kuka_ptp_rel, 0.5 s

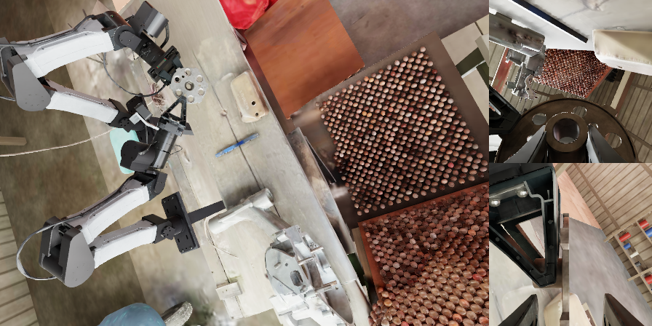R joints 51 90 25 55 7 -46, 278 106 143, 72 68 -17, 56 -41 72, 44. L joints 22 97 53 -51 70 -109, 301 153 121, 33 -88 -34, 81 45 -38, 26. Camera 620 -201 704, -39 12 -91, 83 -38 -40

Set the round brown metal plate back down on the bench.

R: PTP_REL {A1 -0.29, A2 -0.08, A3 -0.04, A4 -0.02, A5 -0.30, A6 -0.05}
R: GRIP(39.7)
L: GRIP(0.0)
